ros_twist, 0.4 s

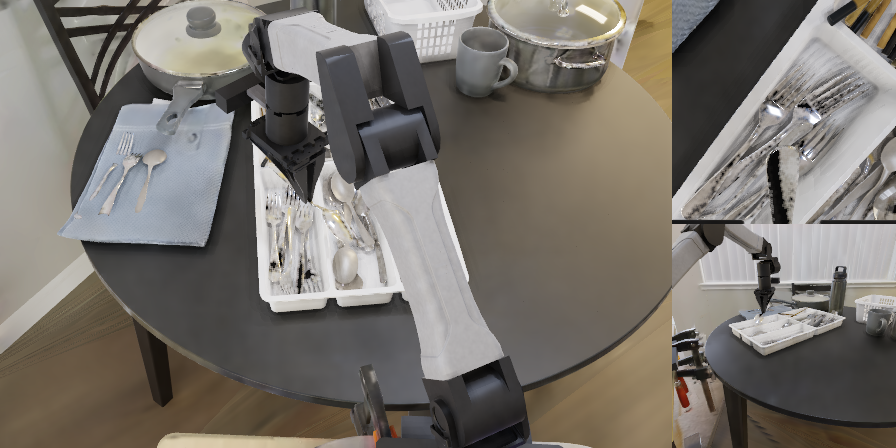R 411 202 101, 6 6 -100, 72 -69 0, 6. Camera -354 125 819, 70 3 -71, 5 -100 0

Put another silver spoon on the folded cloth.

twist: {linear: {x: 0.042, y: 0.159, z: 0.031}, angular: {x: 0.05, y: -0.47, z: 1.16}}
gripper: {position: 0.000}
